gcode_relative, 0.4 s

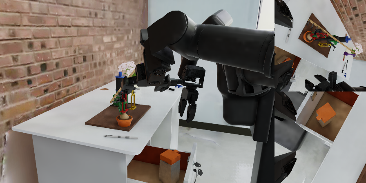R 199 -84 -11, 13 12 -98, 48 -88 -4, 78. L 305 238 210, 40 -68 -61, -86 -50 1, 82. Camera 55 958 423, 34 -90 -27, -94 -35 0

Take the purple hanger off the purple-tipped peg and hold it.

T1 G91 G1 X96.5 Y-18.3 Z63.3 A1.2 B-12.9 C-10.4 S78.7
T2 G91 G1 X0.0 Y0.0 Z0.0 A0.0 B0.0 C0.0 S82.2
